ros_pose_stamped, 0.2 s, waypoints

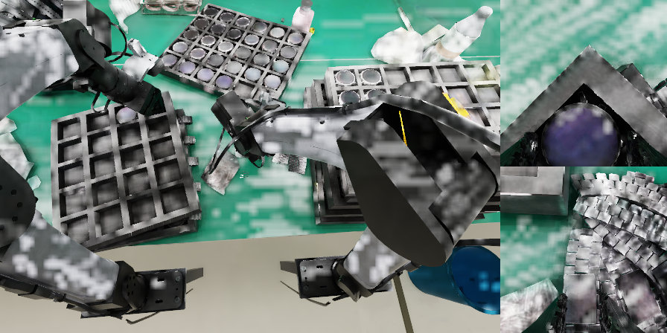R 365 -88 19, 54 -33 -77, -48 -88 3, 23. L 427 207 90, 32 -20 -93, -52 -85 1, 56. Camera 51 -2 547, 38 -6 -92, -7 -100 3
right_pose: {position: {x: 0.3652, y: -0.0875, z: 0.0186}, orientation: {x: 0.913, y: -0.230, z: 0.322, w: 0.098}}
right_gripper: {position: 0.0235}
left_pose: {position: {x: 0.4268, y: 0.2065, z: 0.0897}, orientation: {x: 0.945, y: -0.266, z: 0.182, w: 0.055}}
left_gripper: {position: 0.0556}

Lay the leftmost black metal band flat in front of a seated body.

right_pose: {position: {x: 0.3671, y: -0.0792, z: 0.0495}, orientation: {x: 0.904, y: -0.240, z: 0.346, w: 0.068}}
right_gripper: {position: 0.0182}
left_pose: {position: {x: 0.4256, y: 0.2070, z: 0.1019}, orientation: {x: 0.946, y: -0.265, z: 0.180, w: 0.056}}
left_gripper: {position: 0.0521}
